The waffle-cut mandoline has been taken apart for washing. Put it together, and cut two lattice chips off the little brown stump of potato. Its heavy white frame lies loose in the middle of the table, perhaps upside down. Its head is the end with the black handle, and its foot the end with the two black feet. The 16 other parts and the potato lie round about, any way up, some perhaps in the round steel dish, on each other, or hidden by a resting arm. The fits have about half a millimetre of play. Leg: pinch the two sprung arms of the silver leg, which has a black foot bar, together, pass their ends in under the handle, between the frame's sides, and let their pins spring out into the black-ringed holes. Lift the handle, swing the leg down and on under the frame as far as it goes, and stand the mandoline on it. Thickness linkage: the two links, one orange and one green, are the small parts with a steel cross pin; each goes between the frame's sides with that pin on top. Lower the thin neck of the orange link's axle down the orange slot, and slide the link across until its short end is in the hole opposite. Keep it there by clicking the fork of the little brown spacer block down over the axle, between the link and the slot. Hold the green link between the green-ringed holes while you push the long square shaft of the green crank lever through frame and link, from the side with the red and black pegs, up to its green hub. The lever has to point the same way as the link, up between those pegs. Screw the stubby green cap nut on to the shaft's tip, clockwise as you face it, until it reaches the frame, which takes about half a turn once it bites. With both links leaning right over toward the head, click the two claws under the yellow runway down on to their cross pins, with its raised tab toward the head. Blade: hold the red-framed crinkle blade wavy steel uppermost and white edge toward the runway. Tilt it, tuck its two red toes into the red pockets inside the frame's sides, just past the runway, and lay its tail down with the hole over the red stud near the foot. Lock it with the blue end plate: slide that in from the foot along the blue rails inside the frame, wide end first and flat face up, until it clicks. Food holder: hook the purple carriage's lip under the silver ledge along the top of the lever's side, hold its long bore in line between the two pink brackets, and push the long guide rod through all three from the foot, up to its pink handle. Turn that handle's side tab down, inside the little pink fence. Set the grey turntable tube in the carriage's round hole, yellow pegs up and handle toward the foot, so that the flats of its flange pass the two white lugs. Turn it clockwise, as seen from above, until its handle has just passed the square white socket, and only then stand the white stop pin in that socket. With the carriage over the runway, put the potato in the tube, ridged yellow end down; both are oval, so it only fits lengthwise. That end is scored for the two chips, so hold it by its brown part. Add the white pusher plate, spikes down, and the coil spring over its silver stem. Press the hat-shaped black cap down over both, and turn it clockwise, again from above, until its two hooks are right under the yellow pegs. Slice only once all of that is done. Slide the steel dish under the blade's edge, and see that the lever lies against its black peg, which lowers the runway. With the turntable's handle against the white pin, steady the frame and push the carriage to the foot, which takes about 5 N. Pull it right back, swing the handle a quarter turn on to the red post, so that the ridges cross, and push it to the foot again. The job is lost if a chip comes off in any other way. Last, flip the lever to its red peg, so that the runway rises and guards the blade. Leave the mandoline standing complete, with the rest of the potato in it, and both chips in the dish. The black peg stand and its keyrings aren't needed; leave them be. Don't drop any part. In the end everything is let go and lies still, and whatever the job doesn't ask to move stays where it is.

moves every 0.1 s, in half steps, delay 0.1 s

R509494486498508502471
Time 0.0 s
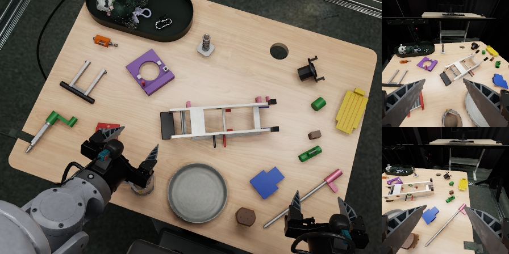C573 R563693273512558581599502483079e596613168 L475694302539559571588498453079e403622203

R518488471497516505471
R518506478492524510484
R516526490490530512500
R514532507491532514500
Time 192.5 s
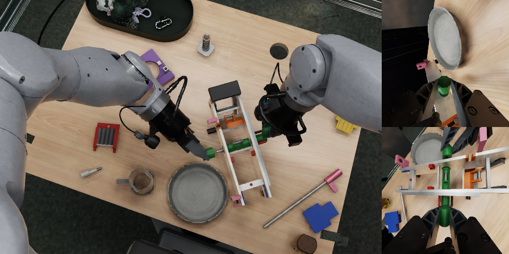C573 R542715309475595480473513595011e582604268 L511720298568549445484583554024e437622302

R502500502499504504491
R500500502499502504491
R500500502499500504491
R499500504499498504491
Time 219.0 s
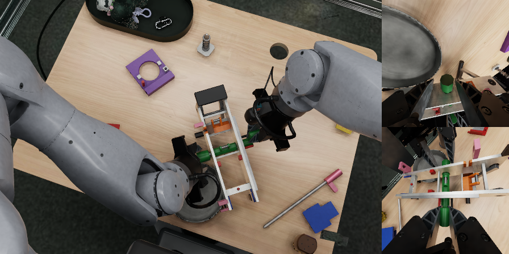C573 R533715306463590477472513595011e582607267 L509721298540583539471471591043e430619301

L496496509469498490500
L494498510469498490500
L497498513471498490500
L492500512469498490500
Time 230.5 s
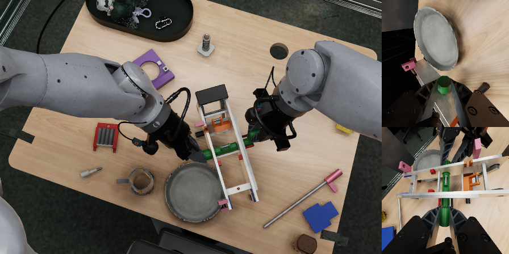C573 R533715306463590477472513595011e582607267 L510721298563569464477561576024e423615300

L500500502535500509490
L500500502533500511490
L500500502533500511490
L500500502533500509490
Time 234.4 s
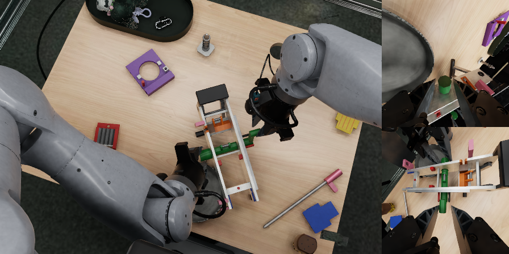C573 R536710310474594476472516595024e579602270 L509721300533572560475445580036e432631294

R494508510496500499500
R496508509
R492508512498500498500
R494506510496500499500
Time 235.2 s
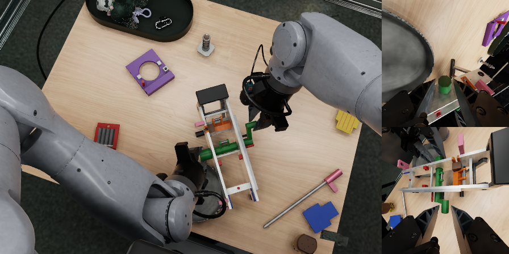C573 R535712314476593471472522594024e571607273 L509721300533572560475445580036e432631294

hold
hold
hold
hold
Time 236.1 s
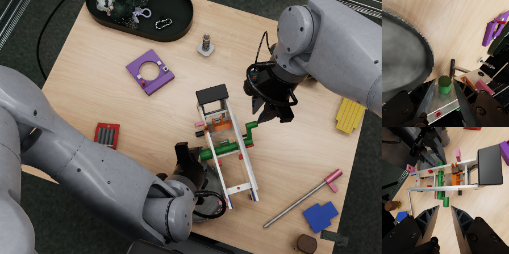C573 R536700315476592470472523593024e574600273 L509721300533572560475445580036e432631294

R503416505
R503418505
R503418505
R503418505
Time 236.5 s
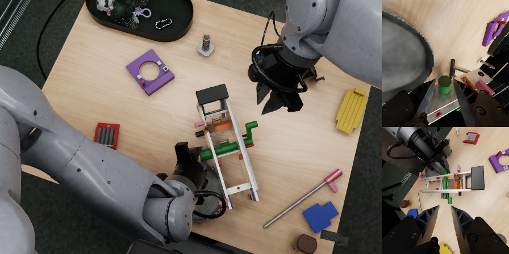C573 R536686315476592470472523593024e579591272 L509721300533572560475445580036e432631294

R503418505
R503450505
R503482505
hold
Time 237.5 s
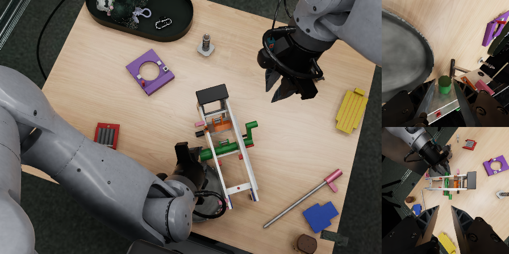C573 R539675317478594474468518593024e583585269 L509721300533572560475445580036e432631294

R529524518518484498500e525524482
R533524519522480499500e530526479
R540524524524478499500e533528474
R547522526526478496500e534532470
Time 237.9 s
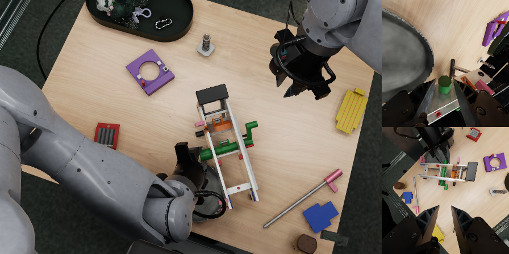C573 R546679322483598486455505589024e588589266 L509721300533572560475445580036e432631294

R552520529528478496500e534532468
R556516529527478494500e535532464
R564512529526478490500e534532462
R568506528526478490500e532532458
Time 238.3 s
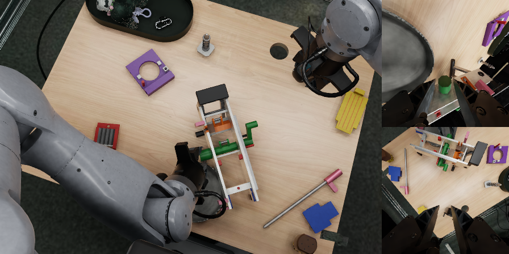C573 R558683329491600504439491579024e595595260 L509721300533572560475445580036e432631294

R574502527526478488500e533530456
R577496524525478484500e531528454
R578492519523480483500e529524455
R581488513520482481500e526522453
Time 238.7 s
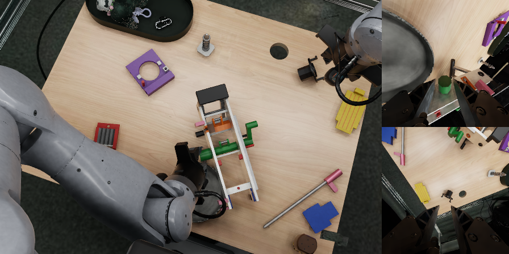C573 R574682336501597523424485564024e601601251 L509721300533572560475445580036e432631294

R582484508518484480500e524518454
R579482505516486478500e521516458
R574482502514488479500e518512461
R567482497510490481500e514510464
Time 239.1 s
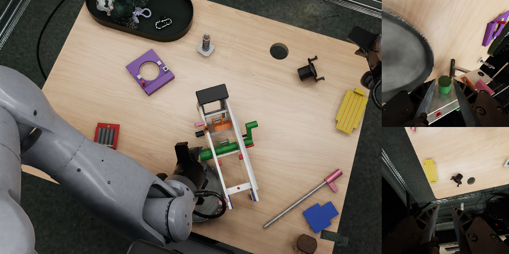C573 R593677339515591538414493551024e605604242 L509721300533572560475445580036e432631294

R558484495506492482500e511508469
R548486495505494487500e509506475
R532490495504494491500e508504480
R520494496503496493500e505502487
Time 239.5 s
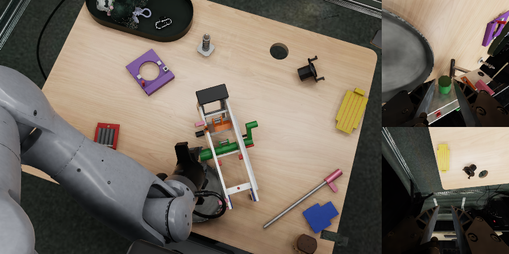C573 R604673338523587543411500546024e607606237 L509721300533572560475445580036e432631294

R506498499e501502496
hold
hold
hold
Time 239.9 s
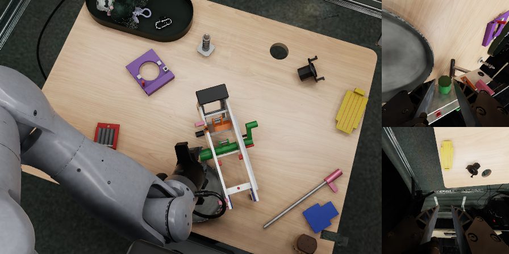C573 R604673338524587543411501546024e608606236 L509721300533572560475445580036e431631294

hold
R493494487500500502516 L493488497485500495500
R486486474500500502516 L488478494471500490500
R493518479500502500508 L485472507480500492500
R497556488 L490474510489500496500
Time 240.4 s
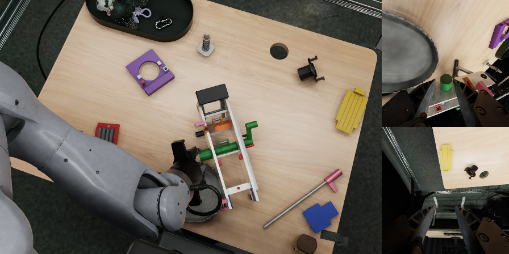C573 R603672336523587544411500546039e609606234 L508719298537578550473457586036e427626296

R497576486 L493478504489498496500
R495578489 L493480504489498496500
R498576492 L493478506491500496500
R496576491 L493478506491500496500
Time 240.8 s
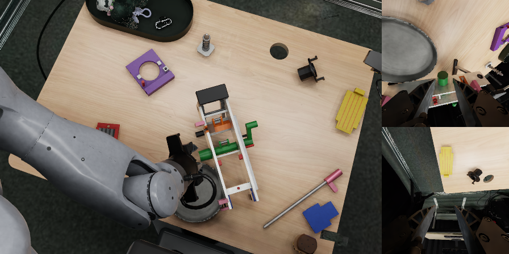C573 R603687334523587544411500546039e607610234 L507714298540582542472467590036e421620297

R496578493 L482470504493496497535
R499580496 L472462504498492498535
R499578496 L468460505500490498521
R500576498 L461474507499484496500
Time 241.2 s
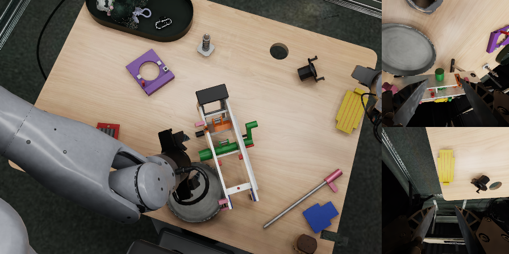C573 R603701334523587544411500546039e604616236 L502708298539582541468471590070e414615296

R500576502 L455484508497478497500
R501576504 L452492505495476497500
R504574509 L454494506497474495500
R507572515 L450500507497472495500
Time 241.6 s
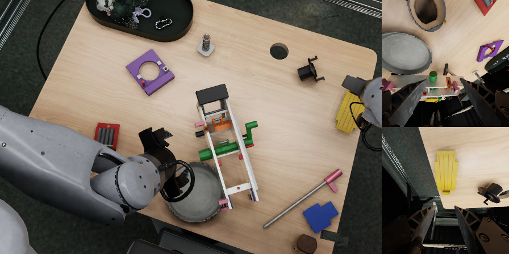C573 R604714335523587544411500546039e599621240 L495705299536582545455474585070e408612292

R508560517 L456502504495476495500
R500532508 L450506505495472495500e469496470
R497510503 L443508509494466493500
L436512506492464494500
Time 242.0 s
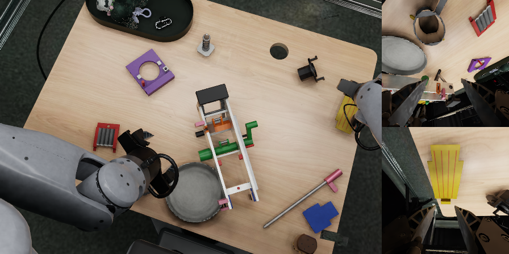C573 R605723338523587543411500546039e593625245 L485706300531582548437479575070e403611287

L435512510494464493500
L435514510494464493500
L435516510495464495500
L437516512494464493500
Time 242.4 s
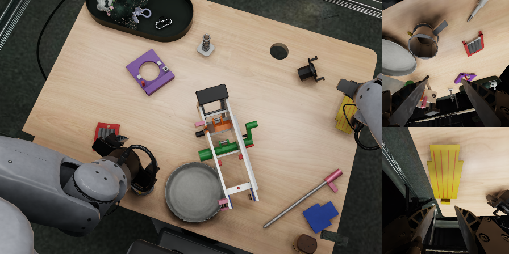C573 R605723338523587543411500546039e593625245 L473709302523583551419487557070e397609282

L437518512494464493500
L436522514493464495500
L438522514492464494500
L441524519496466493500
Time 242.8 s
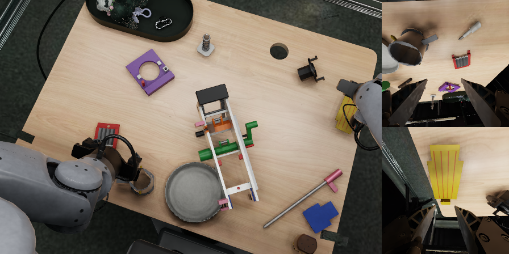C573 R605723338523587543411501546039e593625245 L459713304513585551405496530070e394607279

L447528520497470495500
L462520515497480497500
L477520515498488498500
L483524516498492500500
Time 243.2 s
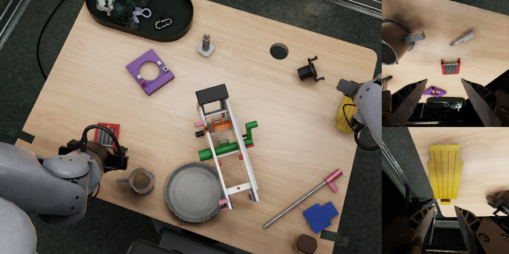C573 R605724338523587543411501546039e593625245 L452718306508586551401500516070e394607278

L489520517500494500500e503514495
L493516514e501512494
L492516508500496498500
L494512508
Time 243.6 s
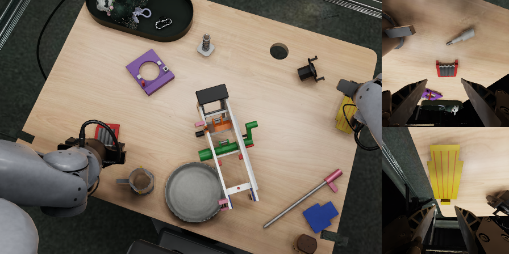C573 R605724338523587543411501546039e593625245 L450722309507586551401501512070e394609278

L494510508500496500500
L495508507
L497508505
L495508505500498500500
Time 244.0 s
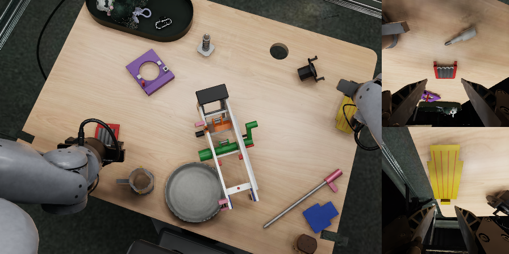C573 R605724338523587543411501546039e593625245 L449724310506586551401501510070e395609278

L495508505
L499504504
hold
hold
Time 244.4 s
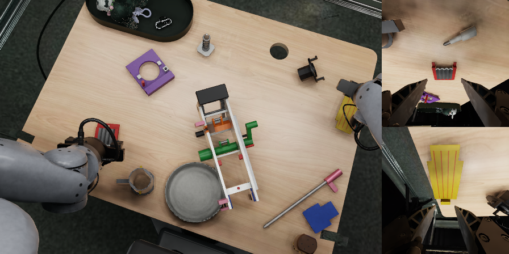C573 R605724338523587543411501546039e593625245 L448725311506586551400501510070e395610278

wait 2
R503512505 L500510508498498500500
R504520509500498500500 L501520514
R501516506 L503514514
R501516504 L502512510
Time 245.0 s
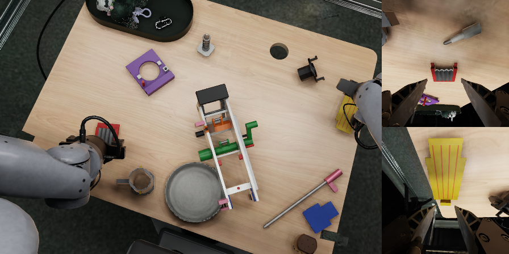C573 R606726339523587544411500546039e591626247 L448727312505586550400501509070e396611279

R503516503 L502512508
R503516503 L502512508
R501512504 L501512506
R498510502 L501508504
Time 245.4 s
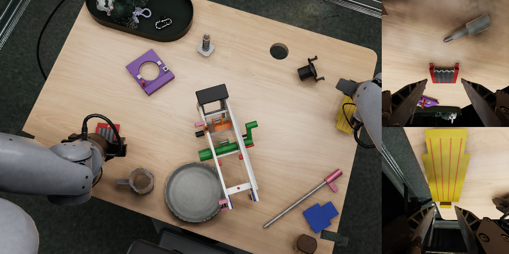C573 R606728340523587544411500546039e588627249 L449730314505586550400501509070e397613280

R498510500 L501508504
R500512500 L501510504
R500512502 L501510504
R500508500 L501506504
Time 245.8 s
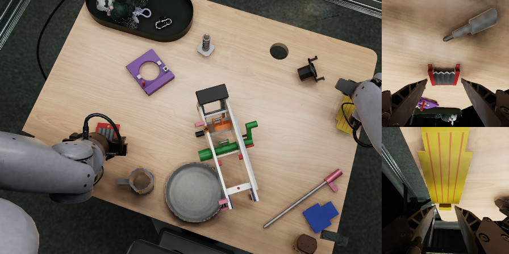C573 R607730341523587544411500545039e586627251 L449731315505586550400501509070e398614280

R498504498
hold
R500502498500500498461 L502500500498502500460
R500502498500500498461 L502500500498502500460
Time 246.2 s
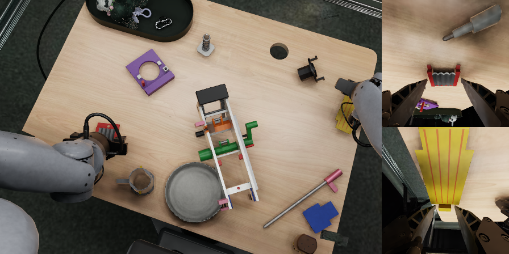C573 R607730341523587544411501545032e585628251 L449732315505587550400501509063e398614280

R500502498500500500476 L500498502500500500460
R498502498500500500477 L500498502502500500460
R498502498500500500477 L500498502502500500460
L500498500500500500460
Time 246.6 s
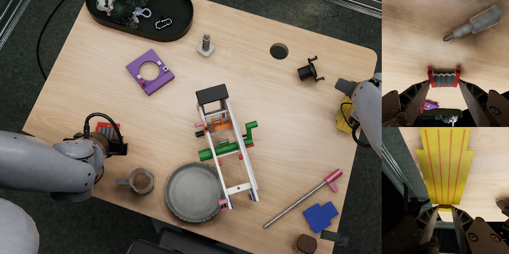C573 R607730341524587544411501546024e586628251 L449732315505587550400501509055e398614280

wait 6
R502486498
R502470498
R494446501500498502490
R484428503502496502490
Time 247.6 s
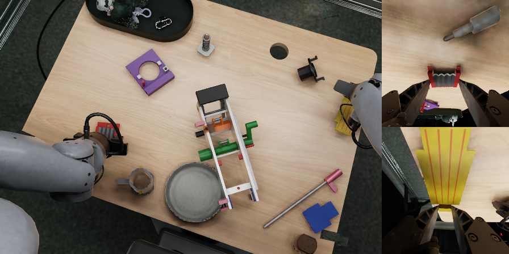C573 R605728340523587543411502545024e589626249 L449732315505587550400501509055e398614280

R456426497506490499490
R432432491508482498490
R426446488506480501490
R438458489506484501490
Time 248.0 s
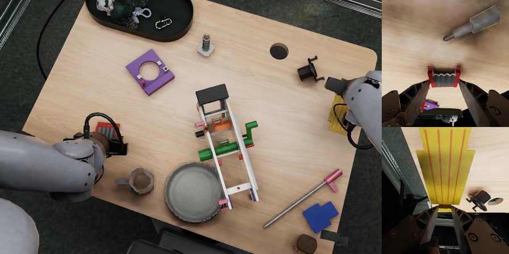C573 R594716338519586547407501536024e597622242 L449732315505587550400501509055e398614280

R443466490506486501490
R440470489506484499490
R438472487506484499490
R438474487504484501490
